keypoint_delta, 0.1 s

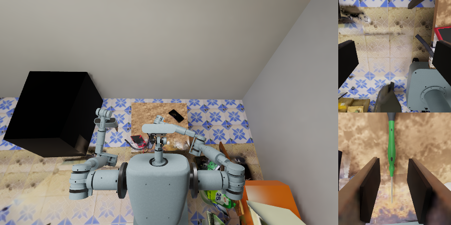R -71 1436 595, 1 99 14, 100 -1 -5, 30. L -453 1288 588, 0 100 2, 100 0 4, 88. Camera 1491, 2 86 51, 100 -2 0

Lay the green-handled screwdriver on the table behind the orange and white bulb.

R496512504506501495497501495 L498498501
